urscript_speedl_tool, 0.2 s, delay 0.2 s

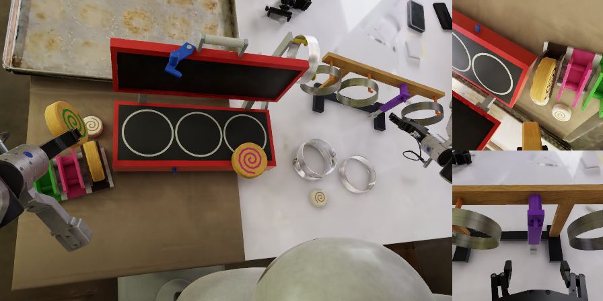R 784 686 399, 12 62 78, 99 0 -15, 69. L -135 639 219, 16 79 59, -80 45 -39, 27. Camera 864, 28 91 32, 96 -29 0

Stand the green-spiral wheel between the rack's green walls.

speedl(in_tool([0.000, 0.000, 0.000, 0.00, 0.00, 0.00]), a=5) # right
rq_move(0) # right
speedl(in_tool([0.046, 0.078, 0.012, -0.29, 0.16, 0.19]), a=5) # left
rq_move(255) # left
